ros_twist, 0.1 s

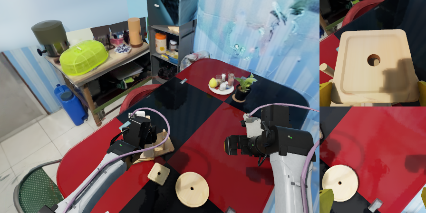R 273 -275 299, 46 2 -89, -1 -100 -2, 94. L 392 119 241, 82 6 -57, 7 -100 0, 85. Camera -49 4 852, 69 4 -72, 2 -100 -3

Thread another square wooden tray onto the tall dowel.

right_twist: {linear: {x: 0.000, y: 0.000, z: 0.000}, angular: {x: 0.00, y: 0.00, z: 0.00}}
right_gripper: {position: 0.094}
left_twist: {linear: {x: 0.007, y: 0.000, z: -0.021}, angular: {x: 0.03, y: 0.06, z: -0.06}}
left_gripper: {position: 0.044}
